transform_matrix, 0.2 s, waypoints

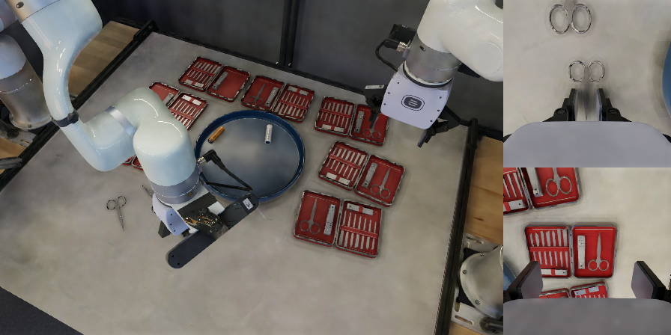R 177 -286 128, 1 0 -100, -9 -100 0, 89. L -124 28 13, 0 0 -100, 91 -40 0, 24. Camera -358 -215 703, 50 23 -83, 40 -91 -1
right matrix: 0.996 -0.087 0.007 0.177 -0.087 -0.996 0.004 -0.286 0.007 -0.004 -1.000 0.128; gripper: 0.089
left matrix: 0.404 0.915 -0.001 -0.124 0.915 -0.404 -0.001 0.028 -0.001 -0.001 -1.000 0.013; gripper: 0.024

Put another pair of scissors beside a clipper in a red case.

right matrix: 0.996 -0.086 0.006 0.177 -0.086 -0.996 0.002 -0.286 0.006 -0.003 -1.000 0.128
left matrix: 0.405 0.915 -0.001 -0.124 0.915 -0.405 -0.001 0.028 -0.001 0.000 -1.000 0.011
